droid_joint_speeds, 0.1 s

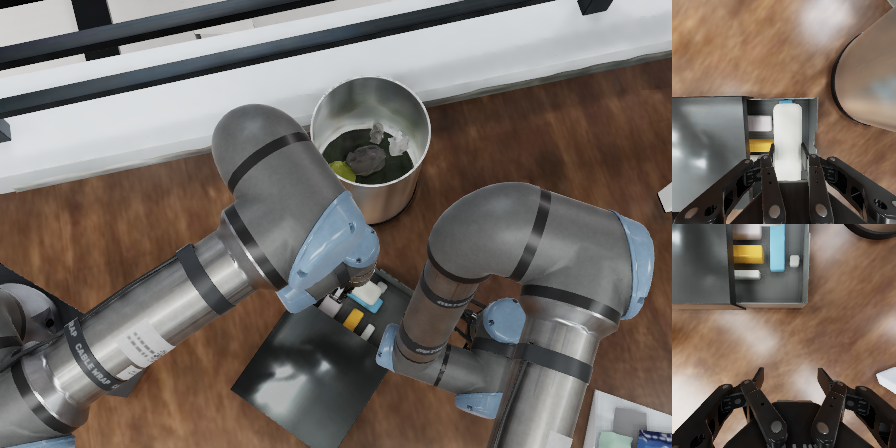R joints -80 -176 -114 20 90 -76, 405 -345 124, 0 0 -100, 100 -8 0, 84. L joints -117 -173 -99 1 90 -112, 396 -70 122, 0 0 -100, 100 -9 0, 42. Camera 121 -185 1597, 24 13 -96, 49 -87 0

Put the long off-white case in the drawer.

[0.00, 0.00, 0.00, 0.00, 0.00, 0.00, 0.04, 0.00, -0.11, 0.11, 0.01, 0.00, 0.00, 0.98]
